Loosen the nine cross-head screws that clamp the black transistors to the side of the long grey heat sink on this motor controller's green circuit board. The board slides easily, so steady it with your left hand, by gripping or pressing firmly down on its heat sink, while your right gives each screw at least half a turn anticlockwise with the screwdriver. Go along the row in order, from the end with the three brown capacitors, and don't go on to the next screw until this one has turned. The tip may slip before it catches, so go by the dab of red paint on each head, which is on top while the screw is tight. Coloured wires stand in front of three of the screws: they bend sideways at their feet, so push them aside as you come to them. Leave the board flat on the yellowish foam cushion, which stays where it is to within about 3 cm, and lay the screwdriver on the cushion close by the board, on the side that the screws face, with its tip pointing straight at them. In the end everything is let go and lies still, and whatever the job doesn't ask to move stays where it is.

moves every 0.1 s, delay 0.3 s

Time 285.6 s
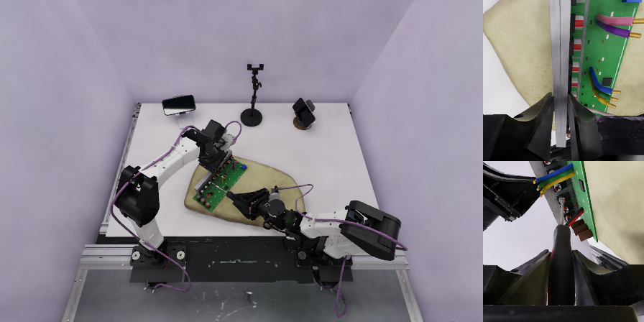C560 R493716333428530563499590457026 L469722371517596522578501437017

R501500500 L490539457476498509490
R502500500 L489539457476497509490
R503500499 L489539457476498509490
R504500500 L489539456476498509490
R506500501500499501490 L489539457476498509490
R509502502500497501490 L490539457476498509490
R511503501500495502490 L490539457476498509490
R512503501501493502490 L489539457476498509490
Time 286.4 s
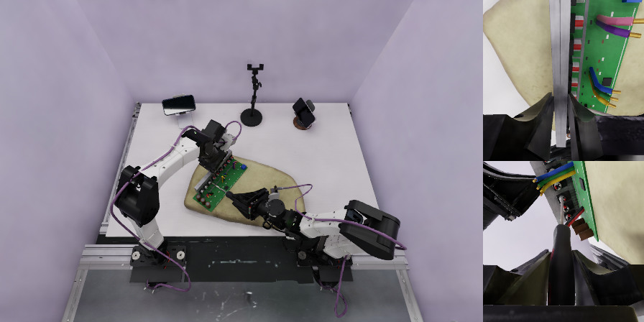C560 R492716333428529563499590457026 L469722371516596522578501437017

R510504498501494501490 L489539457476497509490
R508506493503494498490 L489539457476498509490
R506507490504495496490 L490539457476498509490
R509507489508496492490 L489539457476498509490
R511506490512496489490 L489539457476497509490
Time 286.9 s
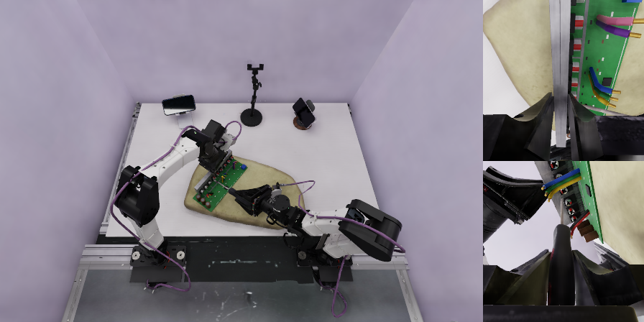C560 R495715336425526560496590456026 L469722371516596522578501437017

R509506488516494485490 L489539456476498509490
R507511488518494481490 L489539457476498509490
R506517490514495482490 L490539457476498509490
R505518492523493475490 L490539457476497509490
R505516495532491469490 L490539457476498509490
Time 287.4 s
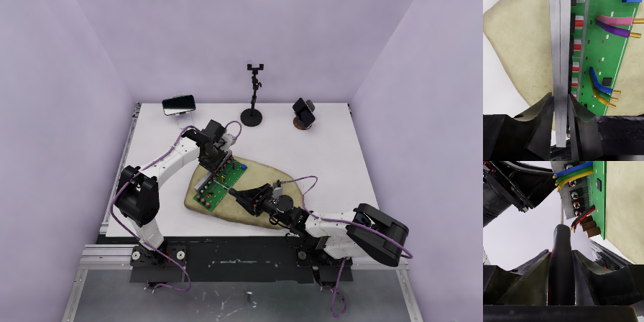C560 R496712334423522560504595470026 L469722371516596522578501437017

R504512496542488463490 L489539457476498509490
R502507497548486460490 L489539457476498509490
R502506499551485459490 L489539457476498509490
R503509499552485457490 L489539457476497509490
R504511500544488462490 L489539457476497509490
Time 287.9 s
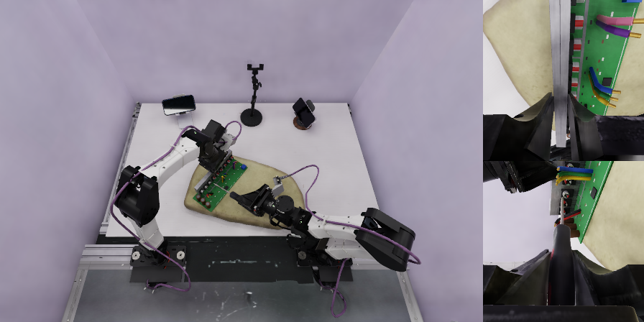C560 R497714332423524559534594506026 L469722371517596522578501437017

R504509500537490467490 L489539457476498509490
R505508502507500491490 L489539457476498509490
R506506502479508512490 L490539457476498509490
R506506502457515530490 L489539457476498509490
R506507501444518539490 L489539457476498509490
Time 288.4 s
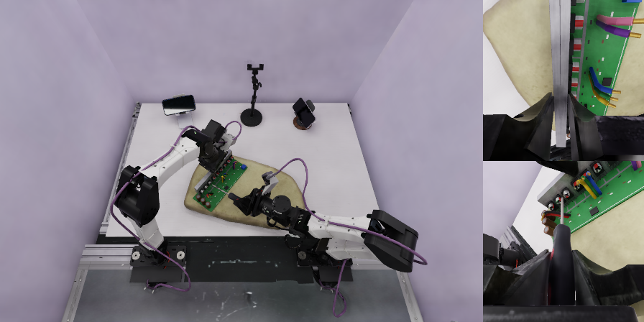C560 R496715332423525558559563551026 L469722371517596522578501437017

R506511498437519544490 L489539457476498509490
R504511496434519547490 L490539457476498509490
R502508498445516540490 L489539457476498509490
R500505501456513533490 L489539457476498509490
R499502502473508521490 L489539456476498509490
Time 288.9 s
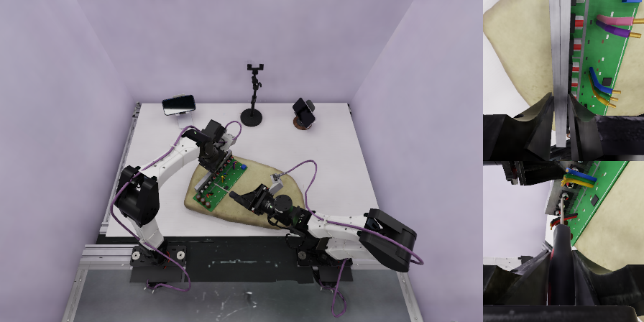C560 R496715332425527560529596494026 L469722371517596522578501437017

R499503501484504513490 L490539457476498509490
R500505501492502506490 L489539457476498509490
R499507501495501502490 L489540457476497509490
R499508501497500500490 L489539457476498509490
R498507502 L490539457476498509490
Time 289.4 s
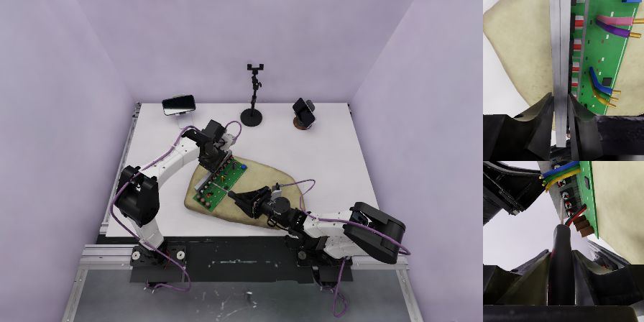C560 R494715333424526560499591459026 L469722371517596522578501437017

R496505503 L490539458477498509490
R495503504 L489539457476497509490
R495501505 L489539457476498509490
R495501505 L490539458477498509490
R500500500 L490539457476498509490
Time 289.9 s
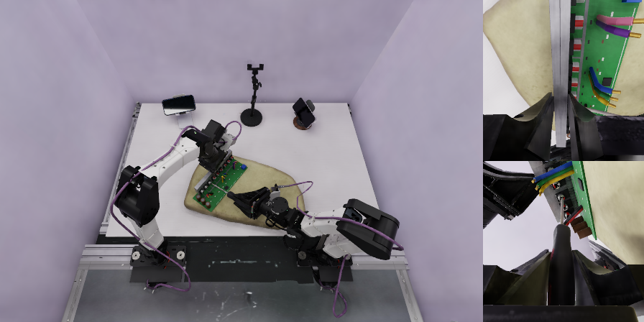C560 R493717334424528559500590456026 L469722371517596522578501437017

L490539457476498509490
R502500501 L490539458476497509490
R503500500 L489539457476497509490
R504500500 L489539457476497509490
R504500499 L489539456476498509490
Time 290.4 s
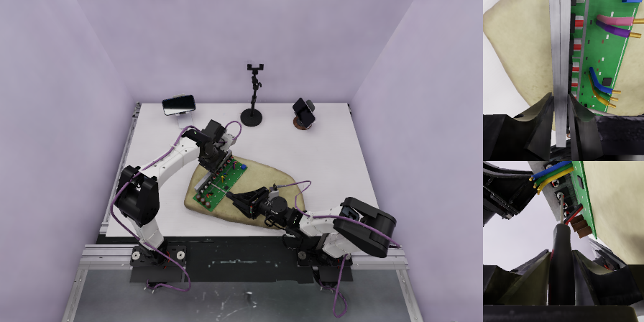C560 R493717333423528558500590456026 L469722371516596523578501437017

R504500500 L490539457476498509490
R507500499500500500490 L490539457476497509490
R511501500500499501490 L490539457476497509490
R512501498501497502490 L489539456476497509490
R512503497502498499490 L489539456476498509490
R509503493504497497490 L490539457476497509490
R508502489508496493490 L490539457476497509490
R510505488511495489490 L490539457476497509490
R511510489509496489490 L489539457476498509490
R510514491512495485490 L490539457476497509490
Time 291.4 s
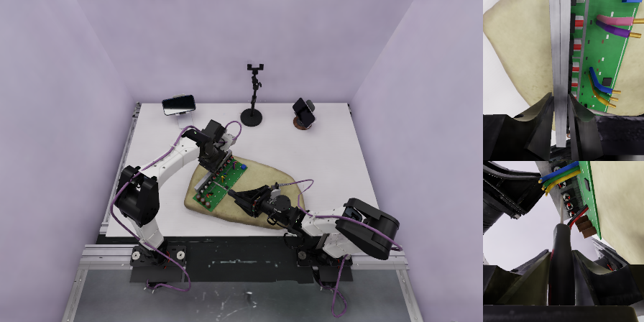C560 R495714334422523558497591459026 L469722371516596523578501437017

R508518491514495481490 L490539457476498509490
R506518492525492472490 L490539457476498509490
R505515493536489466490 L489539456476497509490
R503512495544486461490 L489539456476497509490
R502510496548484459490 L489539456476497509490
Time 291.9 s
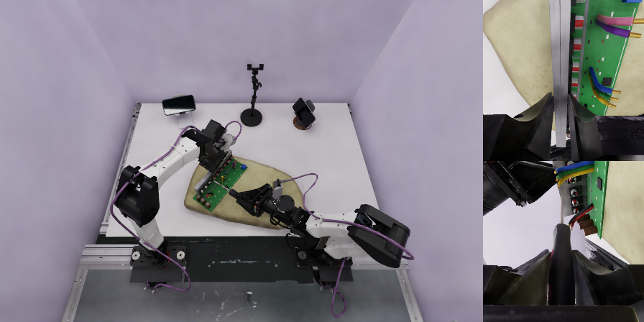C560 R496713333422523558510596476026 L469722371516596523578501437017

R502510497550484457490 L490539457476497509490
R504512497551485457490 L490539457476498509490
R504512498544488462490 L490539457476498509490
R505512500537490467490 L490539457476497509490
R505509502507500490490 L490539457476497509490
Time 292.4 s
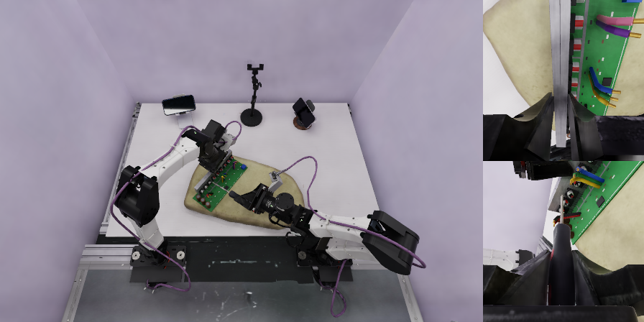C560 R496713332421524557547583531026 L469722371516596523578501437017

R505506503479508512490 L490539457476498509490
R505506502457515529490 L489539457476497509490
R505507501444518539490 L489539457476497509490
R505511498437519544490 L489539457476498509490
R504511496434518547490 L490539457476498509490
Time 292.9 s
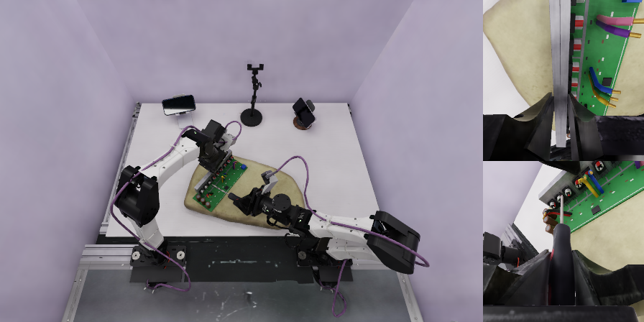C560 R496713332422525558553576538026 L469722371516596523578501437017

R501506497445515541490 L490539457476498509490
R500502501457513533490 L489539457476497509490
R499499503473508522490 L489539456476498509490
R499499503484505513490 L489539456476497509490
R500503502492502507490 L490539457476497509490
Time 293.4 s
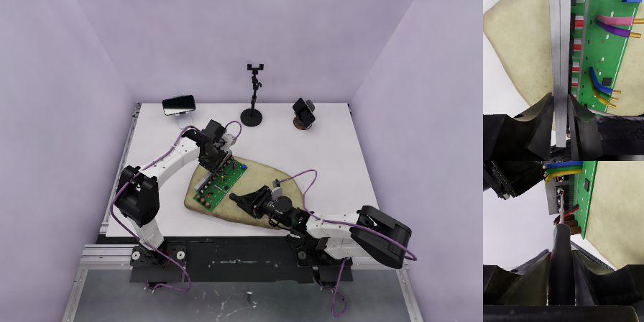C560 R496716332423528557511595469026 L469722371516596522578501437017

R499506502495501503490 L490539457476498509490
R498507502 L490539457476498509490
R498506502 L489539457476497509490
R497503503 L490539457476497509490
R496501504 L490540457476498509490
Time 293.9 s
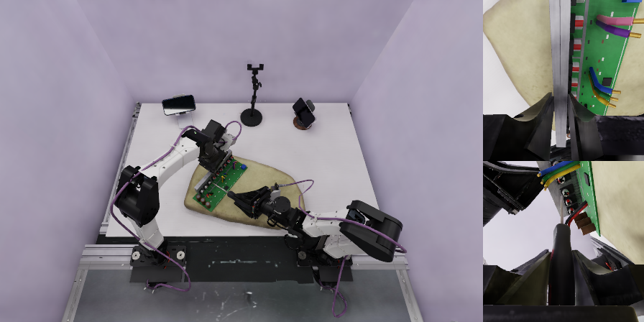C560 R494716333423526557499590457026 L469722371516596522578501437017

R495501505 L489539457476497509490
R495501505 L489539457476498509490
R495502505 L490539457476498509490
R496502505 L490539457476498509490
R496502506 L489539457476498509490
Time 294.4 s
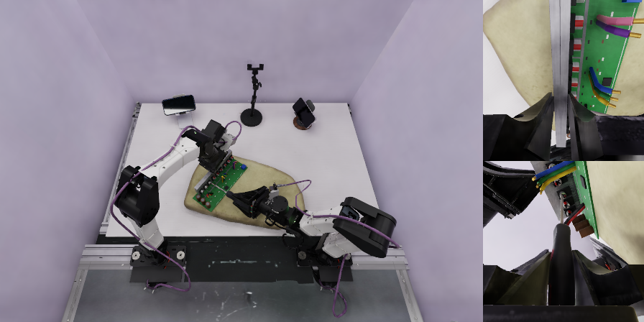C560 R493717334422527557499590456026 L469722371516596522578501437017

R500500500 L489539456476497509490
L489539456476497509490
R502500500 L490539457476498509490
R502500501 L490539457476498509490
R506502506503499498490 L490539457476497509490
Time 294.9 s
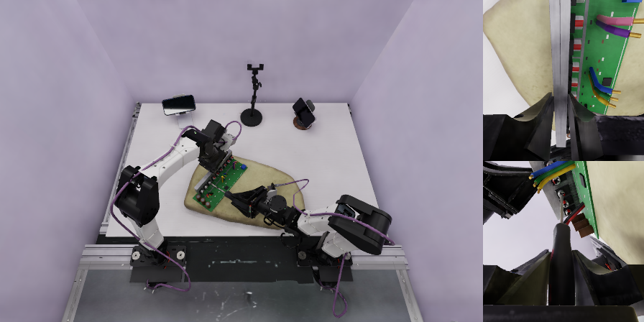C560 R491717334421526556499590456026 L469722371516596522578501437017

R509504512506497496490 L489539457476497509490
R508504510515494490490 L490539457476498509490
R505503509524493484490 L490539457476498509490
R502503506530492480490 L489539457476497509490
R500502506533492478490 L489539457476497509490
R501501506534492476490 L489539456476498509490
R501500505535492476490 L490539457476498509490
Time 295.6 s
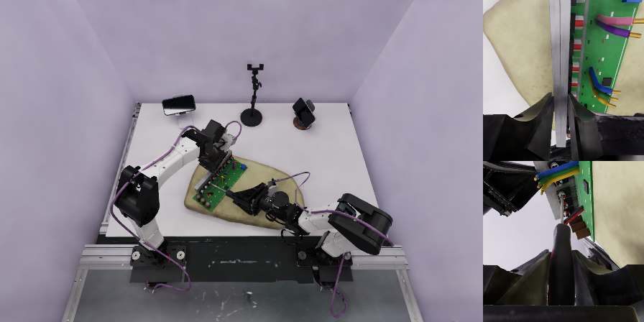C560 R493718335419525553510595470026 L469722371516596522578501437017

R501499505536492475490 L490539457476497509490
R501499505536491475490 L490539457476497509490
R501498505537491475490 L489539456476498509490
R501498506537492476490 L489539456476498509490
R499496506531494477490 L490539457476497509490
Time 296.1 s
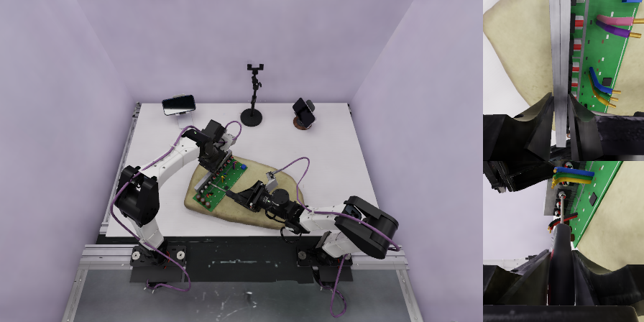C560 R493718336419526553535593509026 L469722371516596522578501437017

R498492505525496478490 L490539457476498509490
R498492505522498480490 L490539457476498509490
R498494505521498482490 L490539457476498509490
R499495505525496482490 L490539457476497509490
R500496504529493480490 L490539457476497509490
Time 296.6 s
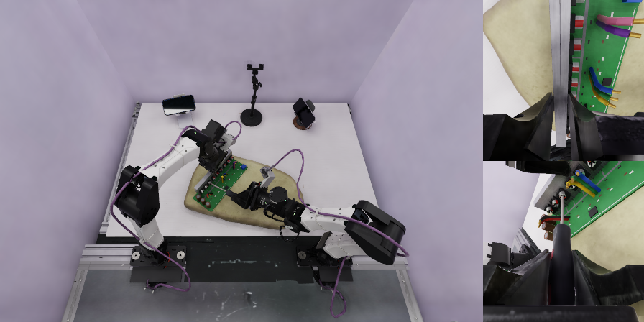C560 R494718336420529553554574540026 L469722371516596522578501437017

R500495504533492478490 L489539456476497509490
R500495504535490477490 L489539456476497509490
R500495504536490477490 L489539457476498509490
R500495503536489477490 L490539457476498509490
R499495503536489476490 L490539457476498509490
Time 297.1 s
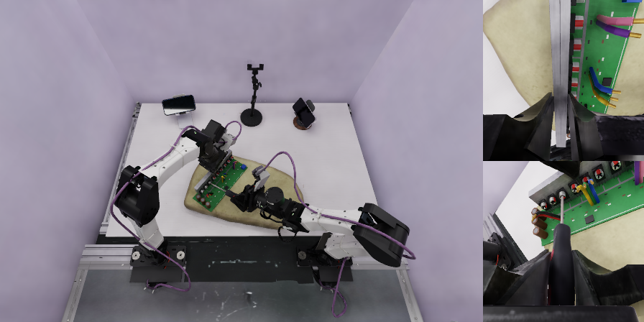C560 R494717336422531554562546564026 L469722371516596522578501437017

R499495503536489476490 L490539457476498509490
R498495503536489476490 L490539457476497509490
R498495503536488477490 L489539457476497509490
R495496502531492480490 L489539456476498509490
R492496500526496483490 L490539456476498509490
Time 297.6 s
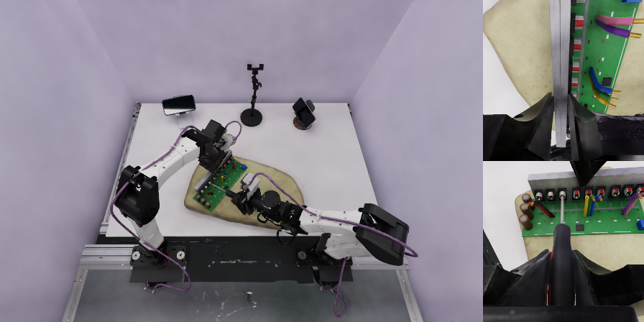C560 R494717337422531555558500582026 L469722371516596523578501437017

R491497500519499487490 L490539457476498509490
R492497502517499489490 L490539457476497509490
R493497503516497490490 L490539457476498509490
R494497503521494486490 L490539457476498509490
R495497502526491482490 L490539457476497509490
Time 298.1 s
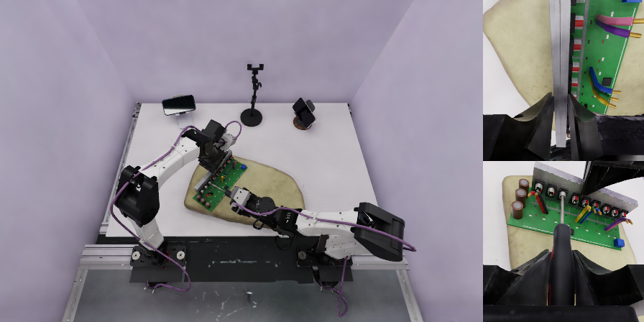C560 R493717337425531559549466580026 L469722371516596523578501437017

R496497502530490479490 L489539456476497509490
R497497501532488477490 L489539456476498509490
R497497501533489475490 L490539456476498509490
R498498501533490473490 L490539457476498509490
R498499501525493480490 L490539457476497509490
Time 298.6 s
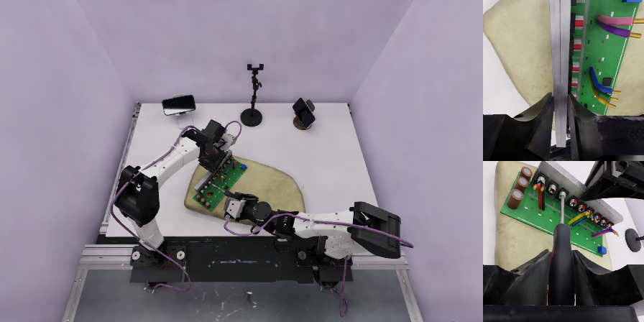C560 R493716337426531560533438572026 L469722371516596523578501437017

R498499503516495486490 L490539457476497509490
R498499503509497492490 L490539457476498509490
R497500503506498495490 L490539457476498509490
R500500500500500500490 L490539457476498509490
R500500500500500500490 L489539456476497509490
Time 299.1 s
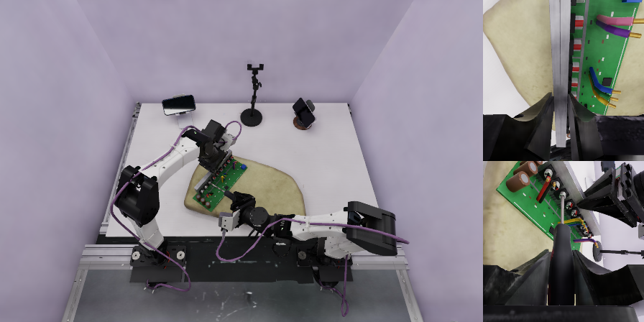C560 R492715336427531561512418556026 L469722371516596523578501437017

L489539456476497509490
L490539456476498509490
L490539457476498509490
L490539457476497509490
L490539457476497509490
L490539457476498509490
L490539457476498509490
L490539456476498509490
L489539456476498509490
L490539456476497509490
R502501499498500504490 L490539457476497509490
R505502498495499508490 L490539457476498509490
R507503497493499511490 L490539457476498509490
R509502495494499511490 L490539457476498509490
R511500493495500508490 L490539457476497509490
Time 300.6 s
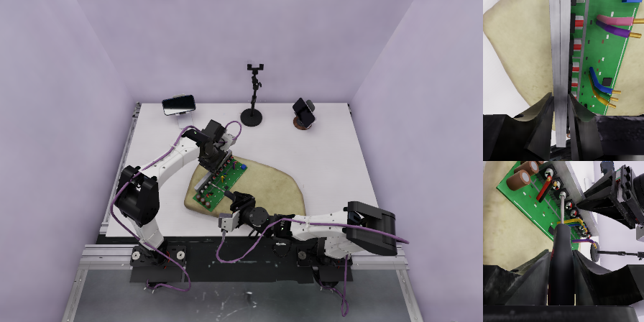C560 R493715336427531561512418556026 L469722371516596523578501437017

R500500500500500500490 L489539456476498509490
R500500500500500500490 L489539457476498509490
L489540457477498510490
L489539458477498510490
R502500499497501503490 L489539458477498510490
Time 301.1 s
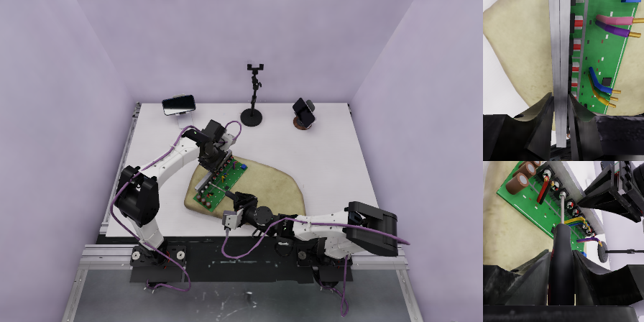C560 R494716337425528560518422560026 L469722370517596522578501438017

R505499498493502507490 L489539458477498510490
R505500498492502508490 L489539458477498510490
R507499496493501507490 L489539458477499510490
R509498494495501505490 L489539458477498510490
R510498493496500504490 L489539458477498510490
R512498492497501504490 L489539458477499510490
R512499493497501504490 L489539458477499510490
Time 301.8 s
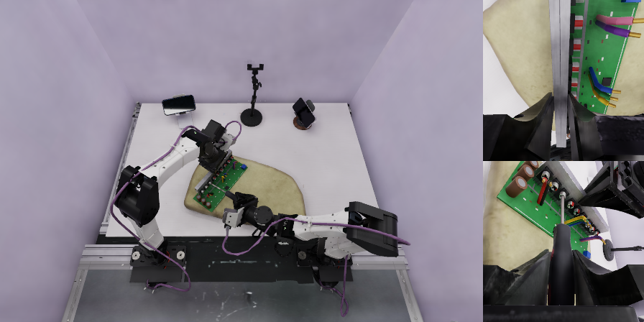C560 R494716336425528560523427564026 L469722370517596522578501438017

R513499493496502503490 L489539458477498510490
R514501492491504506490 L489539458477498510490
R514506490485505508490 L489539458477498510490
R514513492486505505490 L489539458477499510490
R513517493484505505490 L489539458477499510490
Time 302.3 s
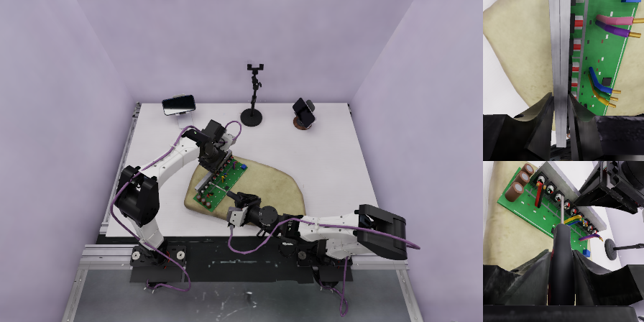C560 R496712335423524559530431566026 L469722370517596522578501438017

R512520495483505505490 L489539458477499510490
R512519499484505505490 L488539458477498510490
R512517502485505505490 L488539457477499510490
R512516505486504504490 L489539458477499510490
R513516506486503504490 L489539458477498510490
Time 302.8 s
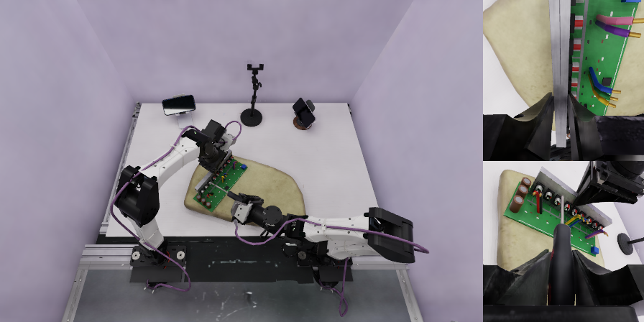C560 R496711333423523559541447574026 L469722370517596522578501438017

R511515504488502503490 L489539458477498510490
R510515503488501503490 L489539458477499510490
R509515502488501503490 L489539458477499510490
R510515503488501504490 L489539458477499510490
R510514503487502504490 L488539458477498510490
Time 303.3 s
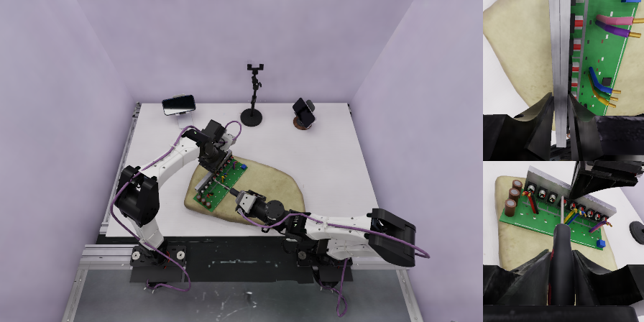C560 R498712337424524560549461578026 L469722370517596522578501438017

R509514502488501504490 L489539458477499510490
R508513499473506516490 L489539458477499510490
R507513497458510527490 L489539458477499510490
R506512495444514538490 L489539458477499510490
R506512492437515543490 L489539458477498510490
